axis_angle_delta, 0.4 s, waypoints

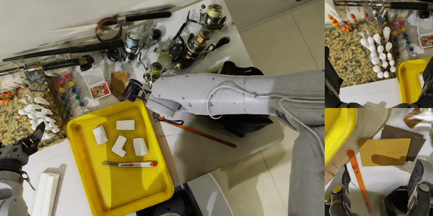R 398 -151 45, 7 4 -100, 68 -73 2, 89. L 460 242 231, 81 -14 -58, -17 -99 0, 121. Camera 298 -105 907, 9 -5 -99, -39 -92 1

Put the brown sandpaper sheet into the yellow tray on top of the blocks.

right position: 0.4 -0.5 -2.0; rotation: -0.57 0.63 -0.52 0.5; gripper: 9.0
